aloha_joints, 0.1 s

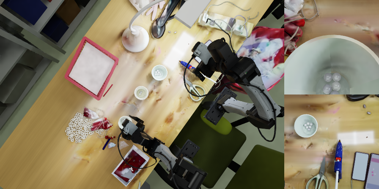R joints -12 76 98 -84 -6 -11, 273 -221 315, 46 1 -89, 1 -100 0, 98. L joints 5 93 24 32 4 3, 371 201 43, 80 0 -59, 0 -100 0, 82. Camera 362 69 1254, 3 -4 -100, -81 -58 0
[0.095, 1.616, 0.421, 0.556, 0.077, 0.054, 0.83, -0.208, 1.332, 1.706, -1.470, -0.106, -0.193, 1.00]

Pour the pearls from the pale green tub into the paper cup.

[0.094, 1.618, 0.459, 0.545, 0.073, 0.057, 0.78, -0.208, 1.332, 1.706, -1.470, -0.106, -0.193, 1.00]
